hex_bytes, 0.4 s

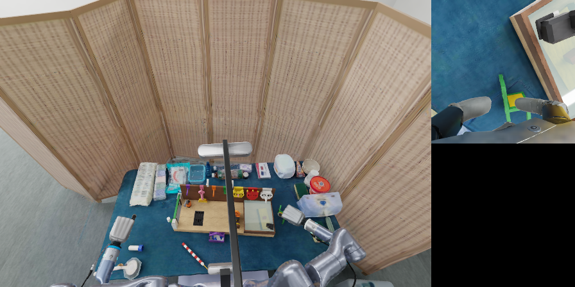R 378 1159 494, -6 99 13, -83 -12 55, 28, tips -12 99 119, -23 129 134, -28 81 85, -45 82 78, -63 85 73. L -444 1006 400, -5 90 44, 26 -41 87, 63, tips -2 82 133, 13 139 149, 16 84 79, 34 90 74, 51 88 66. Camera 1252, -2 73 69, 100 2 0

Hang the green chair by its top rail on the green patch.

7F380F8C38A372A72AC1D80080080080080080080080080080080080080080080080080080080080080052D800800800800800800800800800800800800800800800
